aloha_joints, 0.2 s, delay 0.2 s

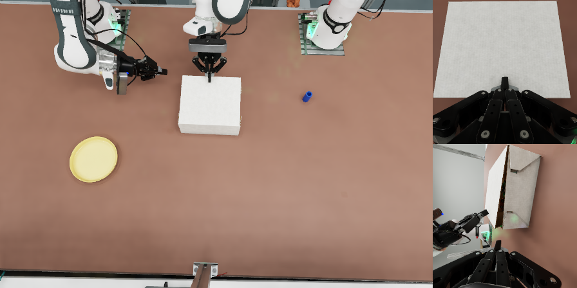R joints 92 21 -68 -158 106 97 -71, 277 -186 126, -11 92 -37, 5 -37 -93, 1. L joints -81 19 15 -123 43 145 -102, 307 -7 128, 51 0 -86, -2 -100 -1, 1. Camera 838 29 927, -32 -1 -95, -2 100 0
[-1.408, 0.339, 0.259, -2.139, 0.759, 2.537, -1.788, 0.01, 1.598, 0.364, -1.189, -2.758, 1.846, 1.695, -1.247, 0.01]

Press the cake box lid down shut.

[-1.418, 0.397, 0.276, -2.119, 0.808, 2.582, -1.849, 0.01, 1.598, 0.364, -1.189, -2.758, 1.846, 1.695, -1.247, 0.00]
